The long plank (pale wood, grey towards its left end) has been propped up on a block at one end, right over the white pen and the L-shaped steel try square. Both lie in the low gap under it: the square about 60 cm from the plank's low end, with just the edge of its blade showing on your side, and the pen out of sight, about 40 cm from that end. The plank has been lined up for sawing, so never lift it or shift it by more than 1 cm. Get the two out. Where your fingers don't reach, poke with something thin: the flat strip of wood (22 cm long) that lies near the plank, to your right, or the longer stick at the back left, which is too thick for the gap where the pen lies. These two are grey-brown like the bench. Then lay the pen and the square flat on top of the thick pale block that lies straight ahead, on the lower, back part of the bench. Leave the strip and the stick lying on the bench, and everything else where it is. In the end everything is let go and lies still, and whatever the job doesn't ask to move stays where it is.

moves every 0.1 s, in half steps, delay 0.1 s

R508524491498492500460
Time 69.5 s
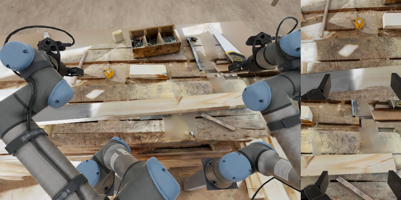C559 R602651377498589545600499507087 L413645368496586551600503503087

R513550482496484497460
R526592466493470495460
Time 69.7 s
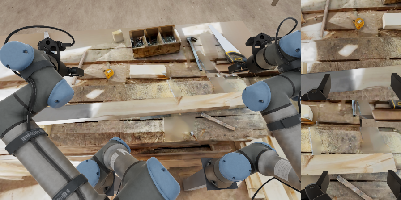C559 R602654377497590544600499510078 L413645368496586551600503503087

R530614458491462494472
R537632450489456494486
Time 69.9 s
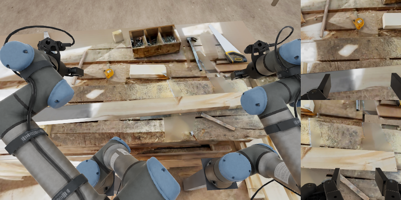C559 R604659375495590543599498516055 L413645368496586551600503503087

R537634450489456494500
R539636450489456492500
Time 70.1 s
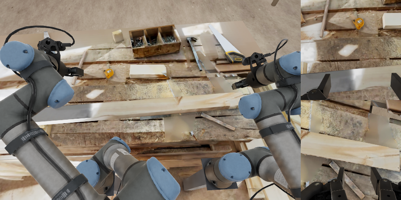C559 R608674369491592537594497533042 L413645368496586551600503503087

R539636450487456492500
R537636450487456494500
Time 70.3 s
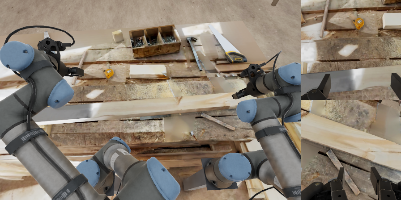C559 R611687364488594532589496546041 L413645368496586551600503503087

R537636450487456494500
R537636450489456494500
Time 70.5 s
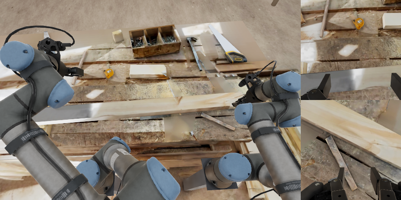C559 R615699360486595526582496558041 L413645368496586551600503503087

R539636450489456492500
R539634450489456494500
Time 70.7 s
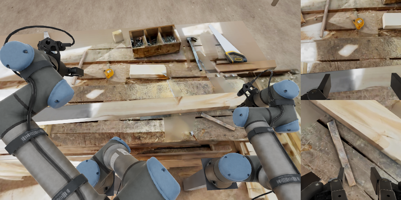C559 R618711355485597521573497569041 L413645368496586551600503503087

R539634452489458494500
R529608460491466494500
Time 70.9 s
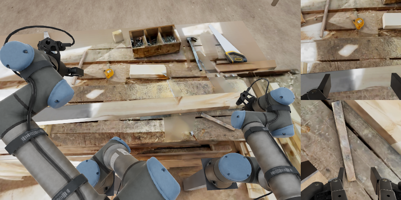C559 R622723351484598515562498578041 L413645368496586551600503503087

R524586468493472495500
R513542484496486497500
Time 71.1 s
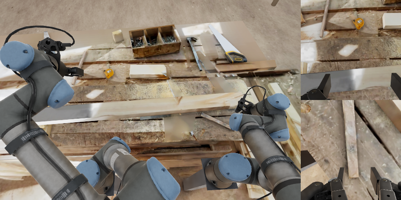C559 R624733347485598511554499584041 L413645368496586551600503503087

R507520493498494500500
hold
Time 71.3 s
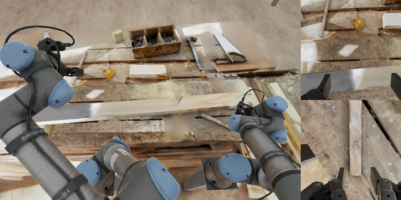C559 R625737345485598509550500587041 L413645368496586551600503503087

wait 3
R500520500
R501540496
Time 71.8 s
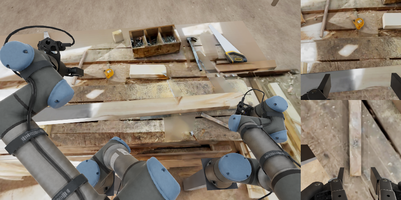C559 R626737346485598509550500587041 L413645368496586551600503503087

R501556494
R501552496
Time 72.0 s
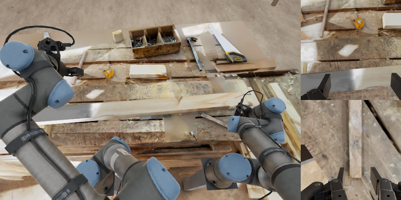C559 R626741345485598509550500587041 L413645368496586551600503503087

R500540498
R500528498
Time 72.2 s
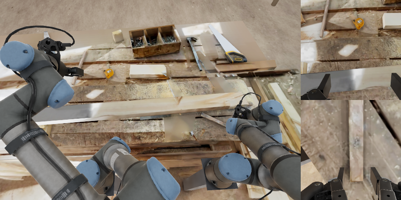C559 R626746345485598509550500587041 L413645368496586551600503503087

R500512500500500500460
R498504500500500500460
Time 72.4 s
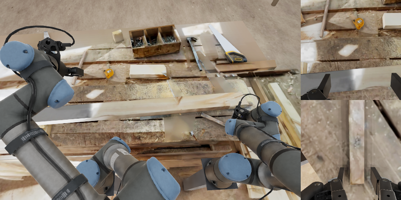C559 R626748345485598509550500587041 L413645368496586551600503503087

R498500500500500500460
R498500498500500500475
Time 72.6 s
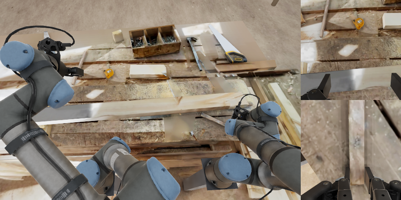C559 R626748345485598509550500587024 L413645368496586551600503503087

R500502498498500500478
R500500498498500500478
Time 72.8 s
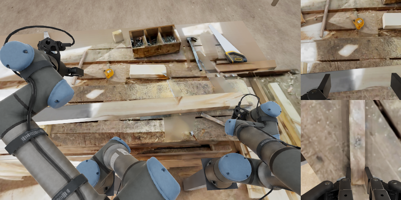C559 R626748345485598509550500587021 L413645368496586551600503503087

R500500498498500500478
hold
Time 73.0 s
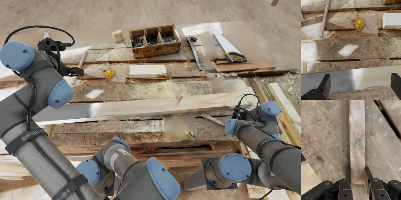C559 R626748345485598509550500587021 L413645368496586551600503503087

hold
hold
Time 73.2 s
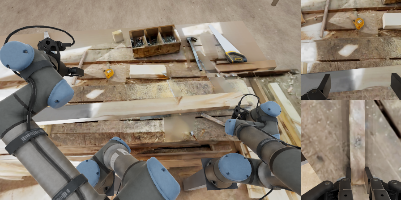C559 R626748345485598508550500587021 L413645368496586551600503503087

R494484497
R489468494500498500490
R458466497502492500490
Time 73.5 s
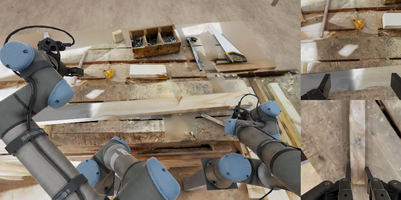C559 R625747345485599508550501587021 L413645368496586551600503503087

R431480500502486500490
R384490502500482500490
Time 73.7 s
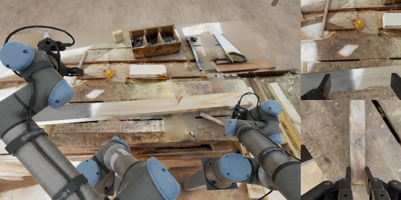C559 R621744344485598508548500588021 L413645368496586551600503503087

R360492500500480500490
R342494487500490500490
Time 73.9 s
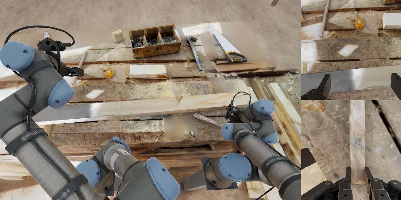C559 R611743345484598507542500591021 L413645368496586551600503503087

R344498473
R346498461500510500490
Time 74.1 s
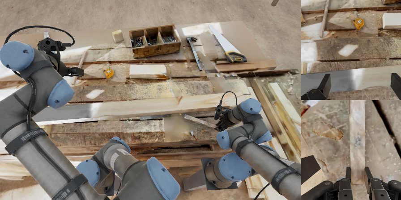C559 R596742343484598507539500592021 L413645368496586551600503503087

R345500459500512500490
R350500452500522500490
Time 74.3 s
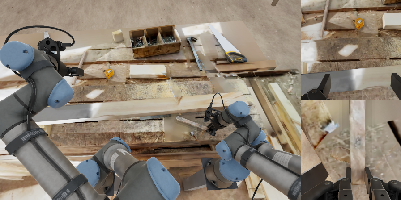C559 R582742340484598507542500591021 L413645368496586551600503503087

R355502446498528500490
R377504436498542500490
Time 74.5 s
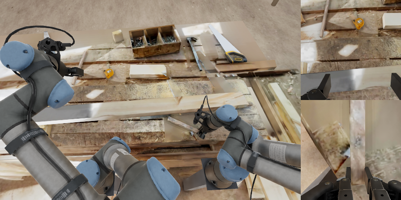C559 R569742336485598508548500588021 L413645368496586551600503503087

R395508429498552500490
R418508423500564498490
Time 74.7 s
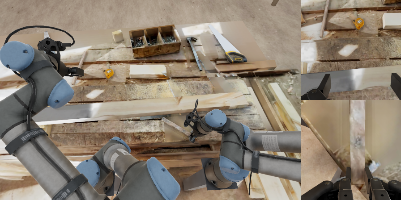C559 R558743330486599510559501580021 L413645368496586551600503503087

R428508423500568498490
R431508431498570498490
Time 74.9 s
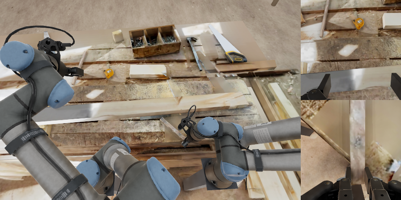C559 R550743323489599512574500567021 L413645368496586551600503503087

R427510443498570500490
R423512462498566500490
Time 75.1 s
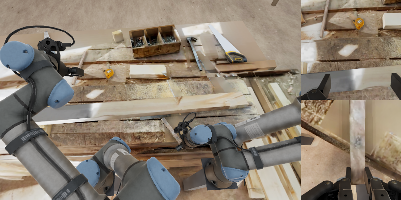C559 R544744317492599514587500549021 L413645368496586551600503503087

R419514474498564500490
R423512485496558499490
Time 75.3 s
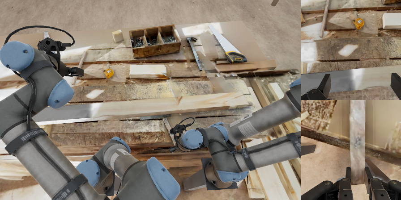C559 R539745314495599514594500534021 L413645368496586551600503503087

R431512490496552499490
R458506495498530500490
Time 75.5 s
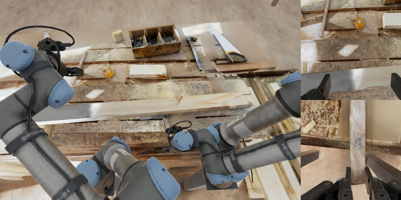C559 R530746312498599514599500512021 L413645368496586551600503503087

R482504499500512500490
hold
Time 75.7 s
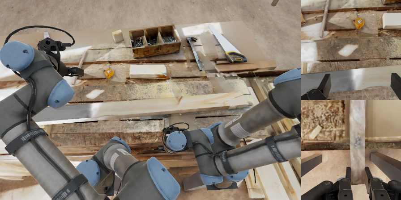C559 R527747312500599514600500503021 L413645368496586551600503503087

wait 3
R498500514
R497500530
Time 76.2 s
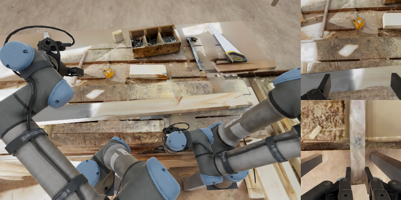C559 R527747312500599514600500503021 L413645368496586551600503503087

R496502548498500500490
R492500556
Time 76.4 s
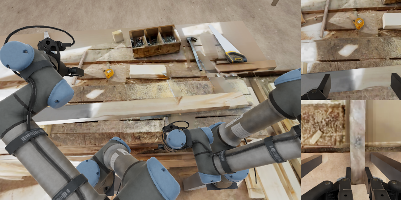C559 R526747315500599514600500503021 L413645368496586551600503503087

R491500563
R492500570
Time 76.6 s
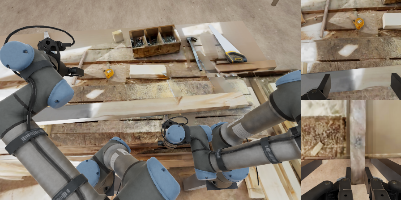C559 R526747319500599513600500503021 L413645368496586551600503503087

R493502574
R491500574
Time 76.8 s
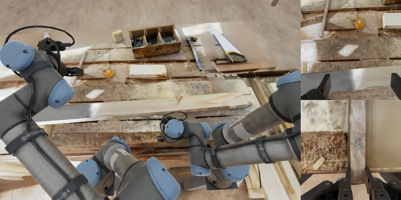C559 R525747327500599513600500503021 L413645368496586551600503503087

R491500574
R491500574498502500490
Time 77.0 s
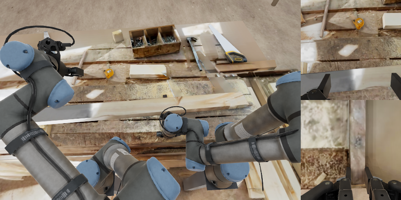C559 R525747333500599513600500503021 L413645368496586551600503503087

R492500572
R492500570
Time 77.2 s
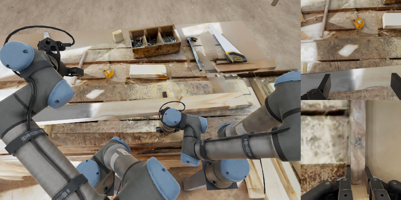C559 R524747340500599513600500503021 L413645368496586551600503503087

R493500552
R495500538
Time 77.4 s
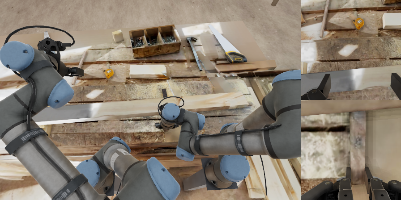C559 R523747344500599512600500502021 L413645368496586551600503503087

R497500516
R499500508
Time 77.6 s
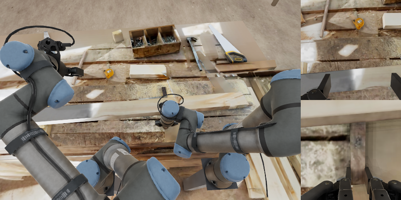C559 R523747349500599512600500502021 L413645368496586551600503503087

hold
hold
